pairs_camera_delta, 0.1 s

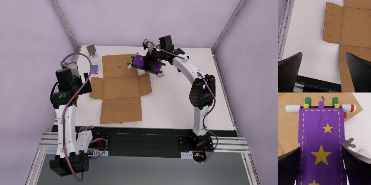R 44 -195 965, -77 -3 64, 39 -81 44, 75. L -320 -29 820, -15 -35 93, 98 -17 9, 86. Camera 930, 0 -49 -87

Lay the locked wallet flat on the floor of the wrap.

R: position x=-41 y=+6 z=-6 rotation rx=+1.5 ry=-5.8 rz=-6.1 grip=-41 | L: position x=+0 y=+0 z=+0 grip=+1
